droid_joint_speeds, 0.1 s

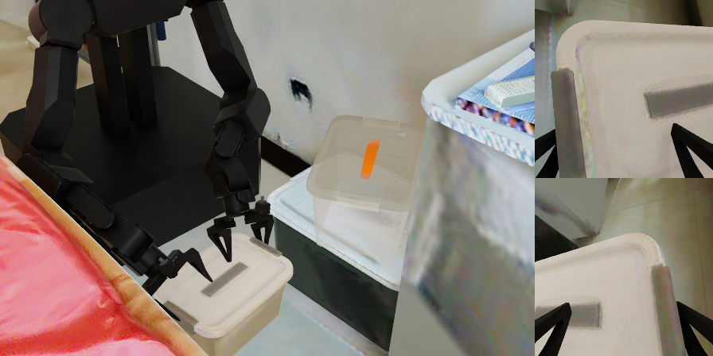R joints -32 28 20 -62 -57 4 45, 600 -281 261, 67 37 -65, 12 -91 -40, 100. L joints 40 7 -57 62 52 47 -35, 550 -95 239, 61 -25 -75, -5 -96 28, 100. Camera 1434 -793 1263, -61 53 -59, 65 76 0

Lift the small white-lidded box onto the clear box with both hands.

[-0.12, 0.11, -0.10, -0.46, -0.15, -0.30, 0.42, 0.01, 0.28, 0.01, -0.01, 0.42, -0.09, 0.56, -0.43, 0.01]
